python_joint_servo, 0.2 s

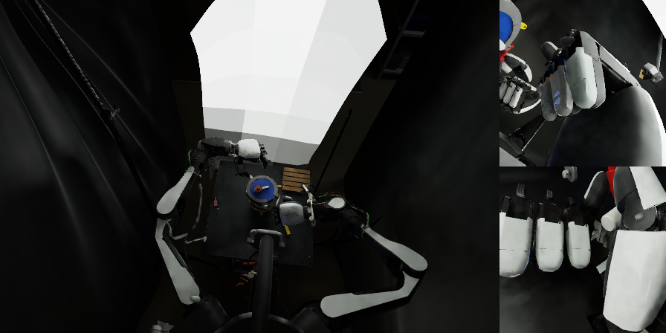R joints -16 -54 61 -100 56 -44, 405 -72 139, 22 17 -96, 38 -92 -7, 10, tips 39 90 66, 41 54 70, 22 74 4, 36 74 -10, 49 73 -28. L joints 0 -82 117 -81 63 145, 531 54 205, -40 -45 -80, 51 -83 21, 64, tips 22 -116 86, 21 -25 88, 23 -73 23, 40 -70 13, 57 -68 2. Camera -108 38 1168, 56 4 -83, 11 -99 3
right.servo_j([-0.280, -0.935, 1.062, -1.740, 0.977, -0.761])
right.gripper.move(0.010)
right.move_thumb(0.039, 0.090, 0.066)
right.move_index(0.041, 0.054, 0.070)
right.move_middle(0.022, 0.074, 0.004)
right.move_ring(0.036, 0.074, -0.010)
right.move_little(0.049, 0.073, -0.028)
left.servo_j([-0.006, -1.432, 2.049, -1.412, 1.108, 2.528])
left.gripper.move(0.064)
left.move_thumb(0.022, -0.116, 0.086)
left.move_index(0.021, -0.025, 0.088)
left.move_middle(0.023, -0.073, 0.023)
left.move_ring(0.040, -0.070, 0.013)
left.move_little(0.057, -0.068, 0.002)

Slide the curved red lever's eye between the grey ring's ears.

right.servo_j([-0.271, -0.950, 1.068, -1.751, 0.978, -0.744])
right.gripper.move(0.000)
left.gripper.move(0.070)
left.move_thumb(0.022, -0.115, 0.086)
